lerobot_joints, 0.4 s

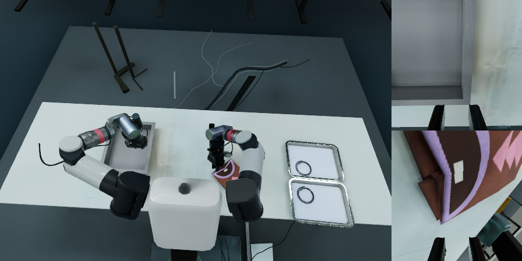R joints -92 -35 104 -61 -121 78 6, 257 -145 70, -61 -4 -79, -67 -52 54, 24. L joints -76 92 -68 -115 87 69 43, 319 310 205, 0 0 -100, 0 -100 0, 25. Camera -166 -33 1343, 47 2 -88, 5 -100 1
{"right_j1.pos": -91.8, "right_j2.pos": -35.4, "right_j3.pos": 104.1, "right_j4.pos": -61.1, "right_j5.pos": -121.4, "right_j6.pos": 77.6, "right_j7.pos": 5.6, "right_grip.pos": 53, "left_j1.pos": -75.7, "left_j2.pos": 91.8, "left_j3.pos": -67.7, "left_j4.pos": -115.3, "left_j5.pos": 86.6, "left_j6.pos": 69.3, "left_j7.pos": 42.9, "left_grip.pos": 55}

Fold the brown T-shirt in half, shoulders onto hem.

{"right_j1.pos": -94.2, "right_j2.pos": -41.0, "right_j3.pos": 100.5, "right_j4.pos": -70.0, "right_j5.pos": -120.0, "right_j6.pos": 79.6, "right_j7.pos": 10.4, "right_grip.pos": 55, "left_j1.pos": -75.7, "left_j2.pos": 91.8, "left_j3.pos": -67.7, "left_j4.pos": -115.3, "left_j5.pos": 86.6, "left_j6.pos": 69.3, "left_j7.pos": 42.9, "left_grip.pos": 55}
